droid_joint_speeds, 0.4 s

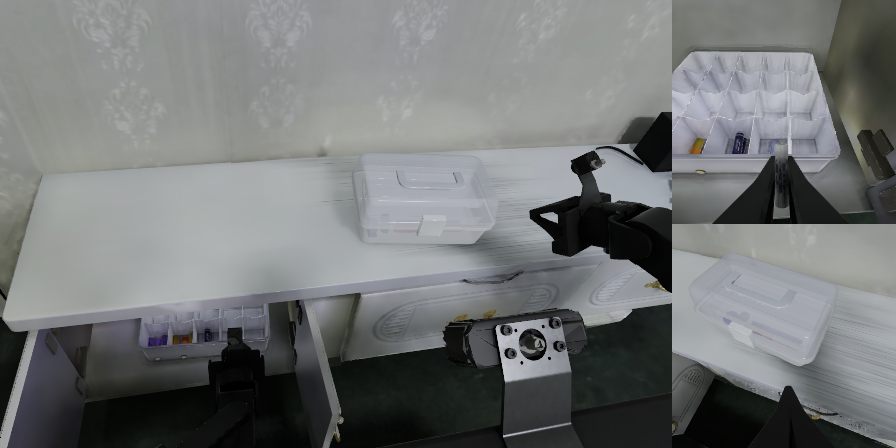R joints -86 81 93 -134 -87 -33 30, 506 -286 517, 77 27 -58, 34 -94 1, 0. L joints 14 -29 -60 79 52 38 10, 556 190 128, 92 -5 -40, -6 -100 1, 9. Torso joints 274. Base. Camera 81 193 1022, 64 -23 -73, -20 -97 12

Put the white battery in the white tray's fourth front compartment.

[0.00, 0.00, 0.00, 0.00, 0.00, 0.00, 0.00, 1.00, 0.39, 0.14, 0.01, -0.51, 0.09, -0.31, -0.22, 1.00, 0.000, 0.000, 0.000, 0.000]
